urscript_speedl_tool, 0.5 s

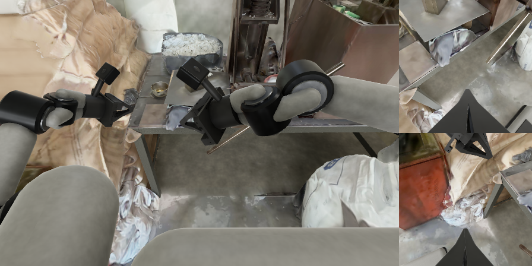R -33 290 311, -75 57 34, 41 0 91, 0. L -205 361 445, 55 58 60, 74 -1 -67, 0. Base. Camera 640, 0 72 70, 100 1 0

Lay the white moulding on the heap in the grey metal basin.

speedl(in_tool([0.000, 0.000, 0.000, 0.00, 0.00, 0.00]), a=5) # right
rq_move(255) # right
speedl(in_tool([-0.001, 0.000, 0.000, 0.00, 0.00, 0.00]), a=5) # left
rq_move(255) # left
set_base([0.049, 0.010, -0.038])
